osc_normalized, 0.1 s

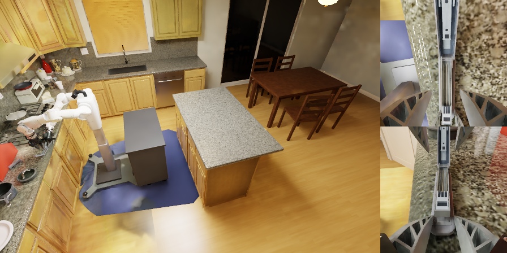R 451 257 8, 13 86 -50, 99 -15 0, 27. L 461 329 71, 0 0 -100, 99 -14 0, 33. Camera -608 2021 1444, -22 -74 -64, -96 28 0

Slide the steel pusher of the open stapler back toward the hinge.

[0.000, 0.000, 0.000, 0.000, 0.000, 0.000, 1.00, -0.006, -0.031, -0.001, 0.000, 0.000, 0.000, 0.25]
